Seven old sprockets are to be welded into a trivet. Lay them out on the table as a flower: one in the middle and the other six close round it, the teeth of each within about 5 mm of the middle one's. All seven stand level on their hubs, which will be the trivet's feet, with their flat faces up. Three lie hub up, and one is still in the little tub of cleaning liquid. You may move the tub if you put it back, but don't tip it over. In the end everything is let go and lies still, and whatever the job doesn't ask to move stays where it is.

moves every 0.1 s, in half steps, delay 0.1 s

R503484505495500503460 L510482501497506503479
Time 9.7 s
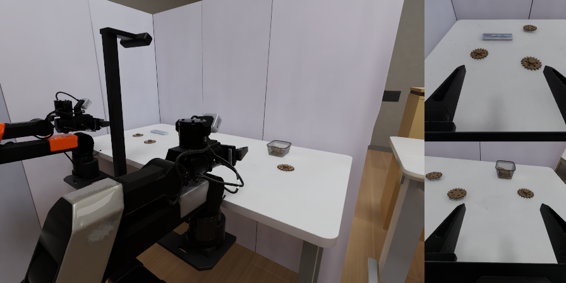C517 R515547391555504583583493445094 L381547486554509583584501445094

R503466509492498506460 L520464503494512506479
R515436526485498512460 L546432509485522512488
R521414539479498518464 L567412514481530519500
R539410561473498523477 L595410525477536524500
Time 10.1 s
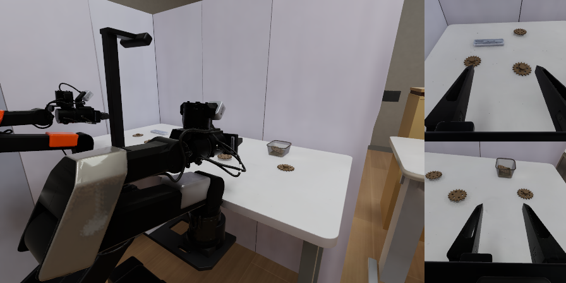C517 R517540394554514583584494446043 L386537486562513577577502437074

R553410575473500523490 L611424535474536527500
R533448553484498516500 L575462536478518522500
R551460557485502514500 L615472515480534523500
R564462578478498520500 L637470518481536525500
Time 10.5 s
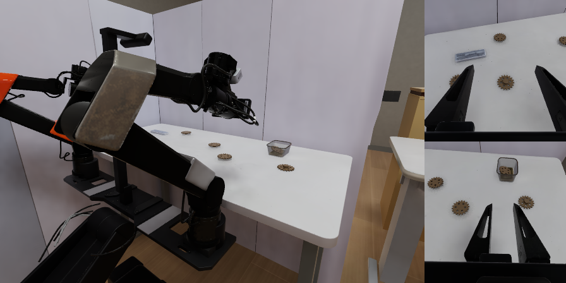C517 R525526406550535579585498447026 L403521491574530560563503422074

R595468608475500525500 L661476518483538526500
R602486612477500526500 L664500519484534530500
R603514608478500527500 L669524504485534531500
R604530604479500525500 L668536495488532530500
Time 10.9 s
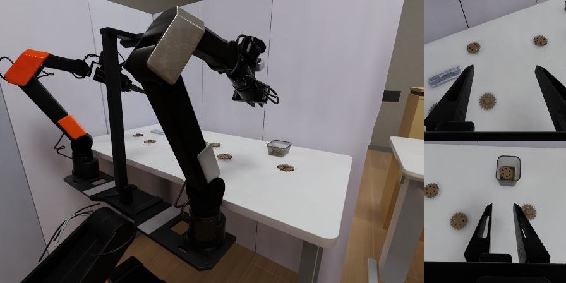C517 R544523427542556572585504447026 L431514493581543540543503410074

R603552596481502525500 L665554479489532528500
R602564591484502524500 L661564472489530526500
R597582581484502524500 L654578457491530527500
R595592576484502522500 L650586449494528525500
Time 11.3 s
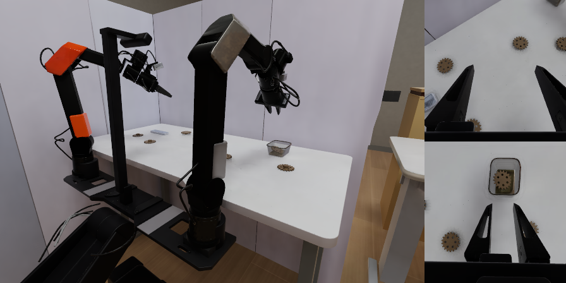C517 R564536444532571563583511445026 L460520488581554522524503403074

R584602564486502523500 L637598436494528525500
R578606556489502521500 L632606428496528526500
R557592538490502516500 L618614419496528524500
R542574527494502513500 L611618413497528522500
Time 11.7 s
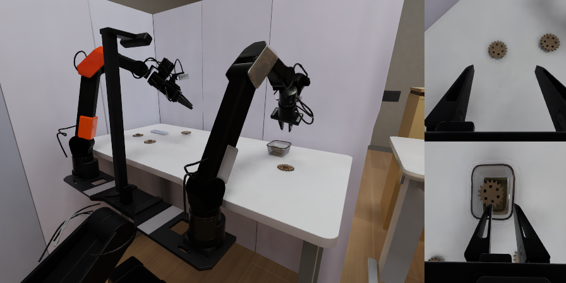C517 R579556455523580555580517442026 L484533475577564506506502400074

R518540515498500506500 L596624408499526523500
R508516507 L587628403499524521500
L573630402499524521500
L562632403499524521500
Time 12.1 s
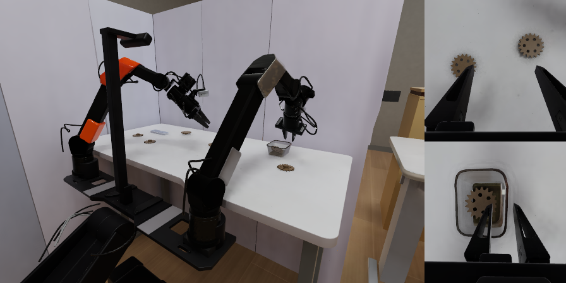C517 R581562456521581554579519442026 L501552458570571495490502400074

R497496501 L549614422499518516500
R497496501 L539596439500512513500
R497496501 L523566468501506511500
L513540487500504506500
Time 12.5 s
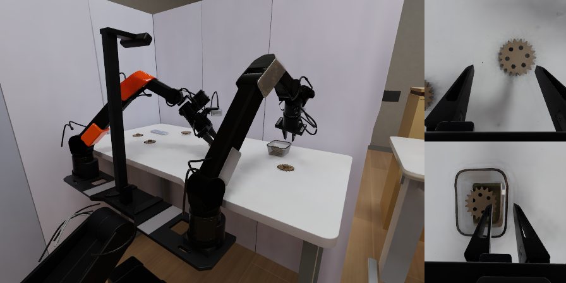C517 R581562456521581555579519442026 L508567446564576488481501402074

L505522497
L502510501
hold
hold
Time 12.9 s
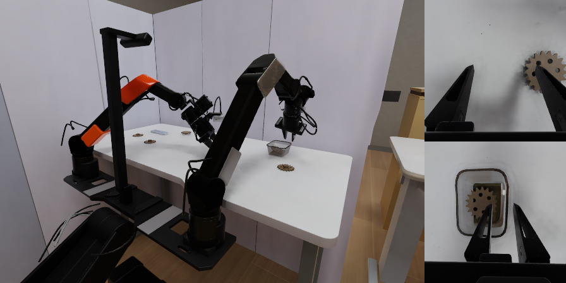C517 R581562456521581555579519442026 L509570445563577488481500402074

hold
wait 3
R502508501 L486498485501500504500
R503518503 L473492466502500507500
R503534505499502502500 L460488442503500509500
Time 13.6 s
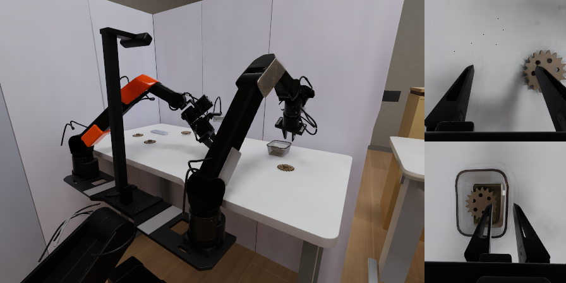C517 R581562457522580555579519442026 L507571444561578488481500402074

R503548505 L456482424503502509500
R501548503 L468486439502504507500
R499540502 L484492459
R497522501 L494498485
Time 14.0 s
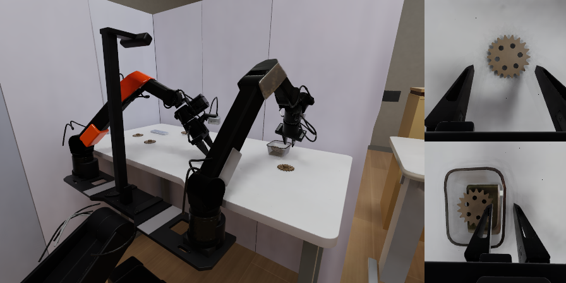C517 R582569457521581555579519441026 L501570433557582488479500402074

R497512501 L499500496
R499506502499500502482
R499504502500500500482
R500502500500500500483
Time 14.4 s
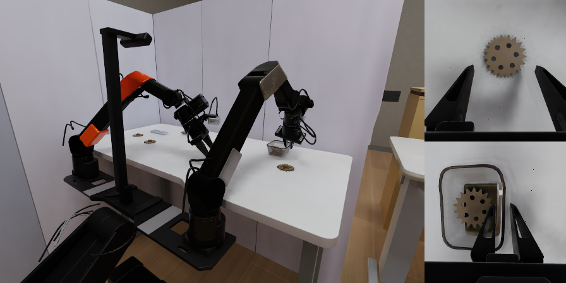C517 R582571457521581555579519441008 L501569432556582488479500402074

R500502500500500500492 L498496499
R498502499500502500500
R497502497500506500500
R492502491500516500500
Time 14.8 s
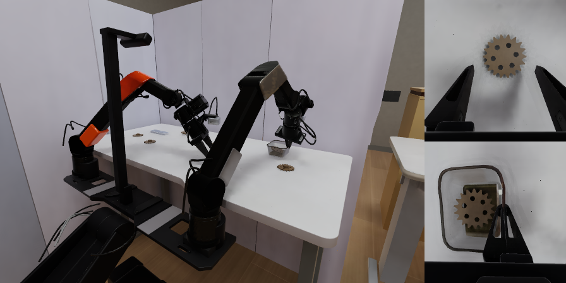C517 R582571457522581555578520440001 L501570432556582488479500402074

R486502485499524502499
R478502478499532502499
R473502472499538502499
R472502472498540499499
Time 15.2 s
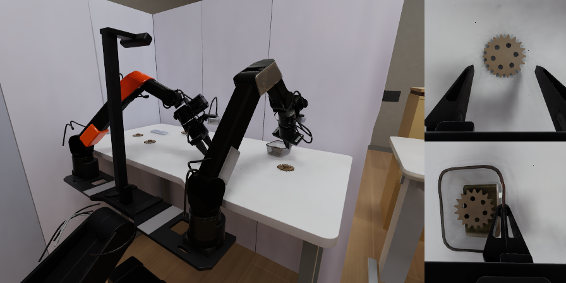C517 R580571453534581548561520423001 L501569432557582488479501402074

R471502473498540499499
R473502480500530500499
R479502487499520502499
R488502492499512502521
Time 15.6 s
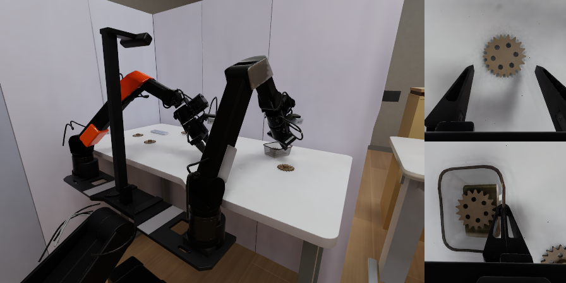C517 R576571450544581540543520412001 L501569432557582488479501402074

R493502496498504499521
R497498497498502499515
R499494497
R501478498
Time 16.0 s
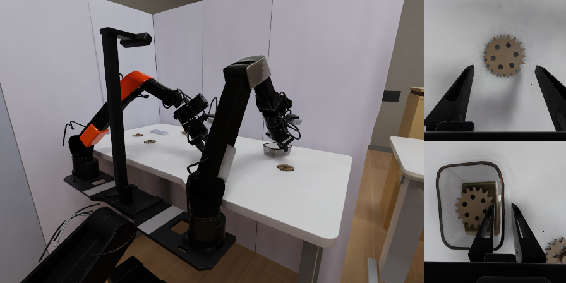C517 R575572449545582537539519410021 L501569432557582489479501402074

R502462501
R502450507501486496500
R499450510502472494500
R497466514501448492540
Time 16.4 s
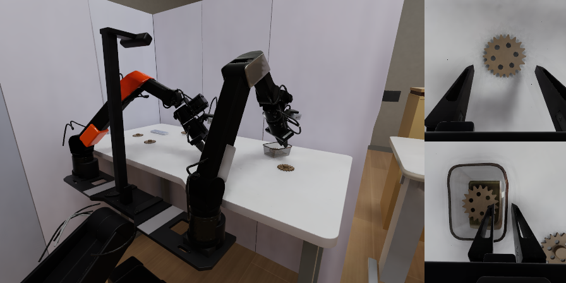C517 R573565450541581541549518415021 L501569432557582489479501402074

R497482516500432487540
R497492516500424487532
R497500516498420487513
R499502516497420489500
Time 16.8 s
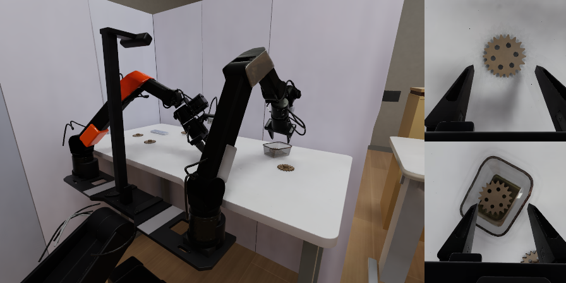C517 R571562454523579557585512449064 L501569432557582489479501402074

R498502518497420489500
R501500517497426489500
R501500517499430489500
R503500516499444491500
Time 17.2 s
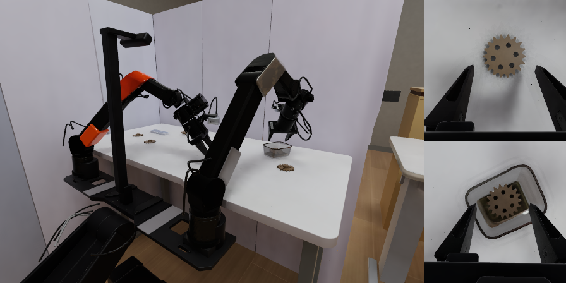C517 R568563457491580560599502513066 L501569432557582489479501402074

R504500512498456493500
R504498508499472496500
R506496506501488498500
R506498502
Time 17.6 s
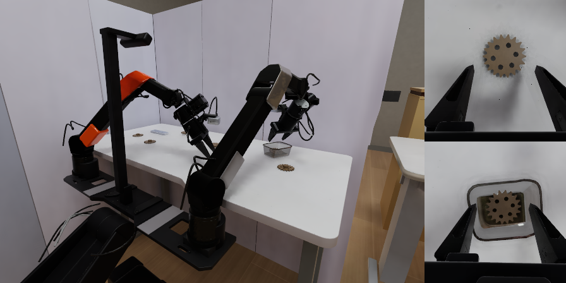C517 R568563459480581555594500534066 L501569432557582489479501402074

R504496501
R503498499
R503498499
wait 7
L505508497
L512516496499500502500
L519528494
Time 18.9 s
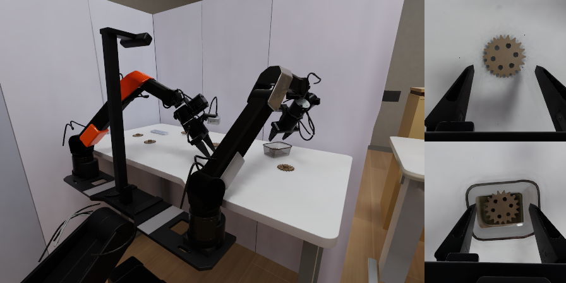C517 R568563459480581556594500534066 L502569432557581488479500402074

L523544493501498504500
L517546493
L512540496
L507526498
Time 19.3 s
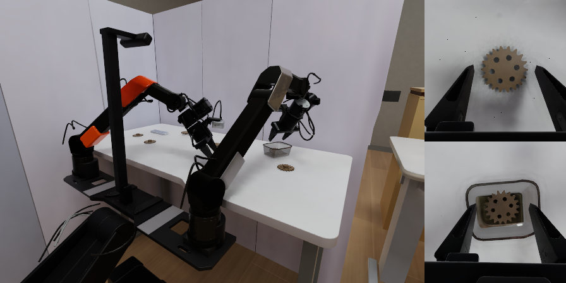C517 R568563459480581556594500534066 L505573431557581489480500402074

L503516499
L500510500501500503470
L500508500501500503470
L500508500499500502483
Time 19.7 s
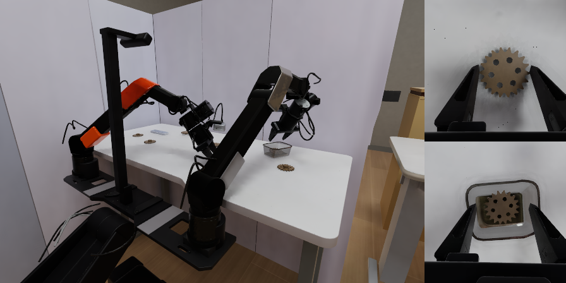C517 R568563459480581556594499534066 L506575431556582489480501402060

L500508500500500500485
L499504502500500500485
L496500501499500502485
L489490507
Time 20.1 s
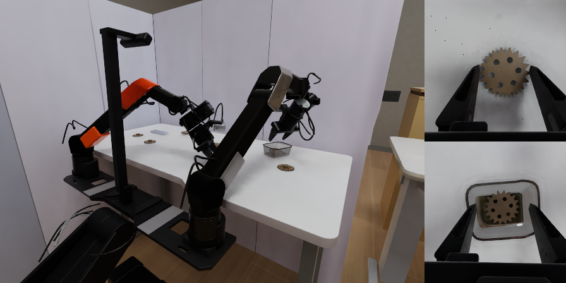C517 R568563459480581556594499534066 L507575431557581489480501402060

L485480514501498503490
L472474546501490503490
L463468574500482500490
L452466619501472498490
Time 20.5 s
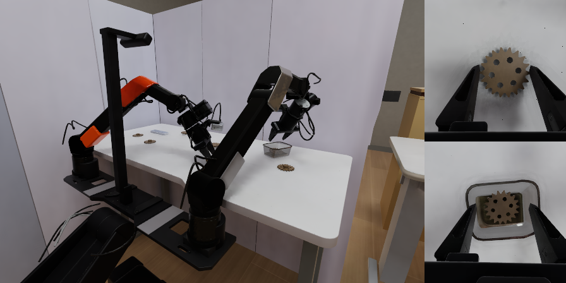C517 R568563459480581556594499534066 L501575436554584492485500401060

L446468642501466496490
L442468656502462494490
L442466656502462494490
L449470639502466494490
